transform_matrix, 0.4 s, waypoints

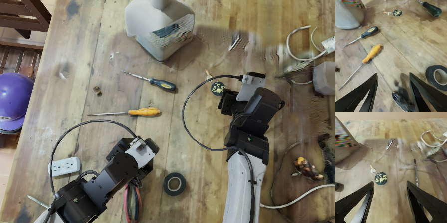R 610 -376 108, 75 -7 -66, -7 -100 2, 68. L 405 -112 100, 56 -36 -75, -62 -78 -8, 65. Camera 385 -163 744, 21 -1 -98, 11 -99 4
right matrix: 0.657 -0.068 0.751 0.610 -0.026 -0.997 -0.068 -0.376 0.753 0.025 -0.657 0.108; gripper: 0.068
left matrix: 0.552 -0.618 0.560 0.405 -0.508 -0.782 -0.362 -0.112 0.661 -0.085 -0.745 0.100; gripper: 0.065

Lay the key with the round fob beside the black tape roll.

right matrix: 0.815 -0.048 0.577 0.625 -0.043 -0.999 -0.023 -0.340 0.578 -0.006 -0.816 0.064
left matrix: 0.665 -0.231 0.711 0.453 -0.226 -0.969 -0.103 -0.059 0.712 -0.093 -0.696 0.101; gripper: 0.056
